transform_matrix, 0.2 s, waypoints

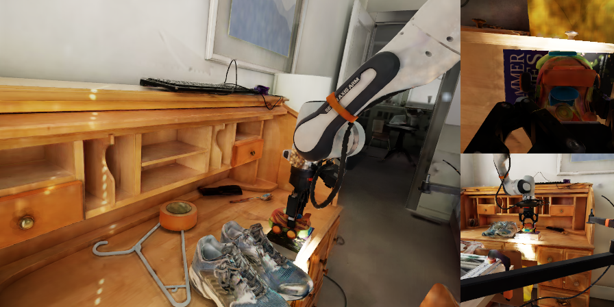R 546 -245 89, -2 1 -100, -3 100 1, 65. Camera 362 466 456, 50 -83 -26, -84 -54 10
matrix: -1.000 -0.026 -0.017 0.546 -0.026 1.000 0.010 -0.245 0.016 0.011 -1.000 0.089; gripper: 0.065

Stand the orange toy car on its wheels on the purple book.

matrix: -1.000 -0.021 -0.002 0.541 -0.021 1.000 0.001 -0.240 0.002 0.001 -1.000 0.085; gripper: 0.025
